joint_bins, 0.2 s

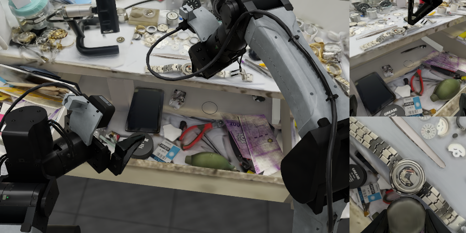R joints 28 113 121 -74 -9 -18, 391 9 232, 28 32 -90, 74 -67 -1, 35. L joints 7 26 30 -27 40 15, 221 148 235, 78 -55 -29, -58 -81 -1, 97. Camera -121 0 779, 56 7 -82, 14 -99 1

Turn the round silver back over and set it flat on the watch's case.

130 139 141 127 129 130 78 128 128 128 128 128 128 254
